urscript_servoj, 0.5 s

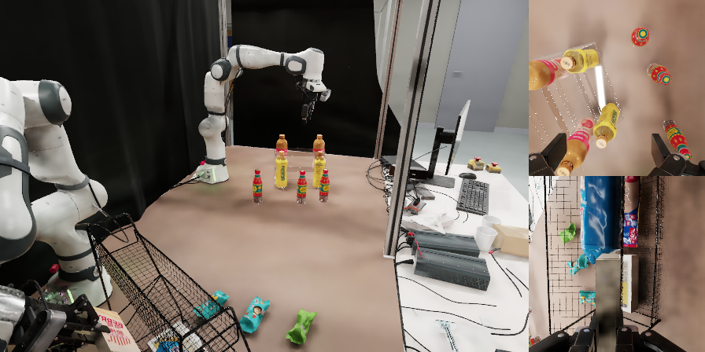R joints -9 -4 -50 -130 35 103 -46, 345 -809 245, 35 58 -74, -36 -64 -68, 19. L joints -2 3 -8 -93 4 90 -5, 547 465 409, -10 7 -99, -7 -100 -6, 88. Camera 810 -1182 805, -26 88 -39, 96 28 0
servoj([-0.1562, -0.0627, -0.8728, -2.2622, 0.6191, 1.8042, -0.8006]) # right
rq_move(201) # right
servoj([-0.0295, 0.0572, -0.1351, -1.6217, 0.0691, 1.5757, -0.0864]) # left
rq_move(1) # left

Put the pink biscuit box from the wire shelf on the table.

servoj([-0.1625, -0.0362, -0.8744, -2.2304, 0.6234, 1.7561, -0.8078]) # right
rq_move(255) # right
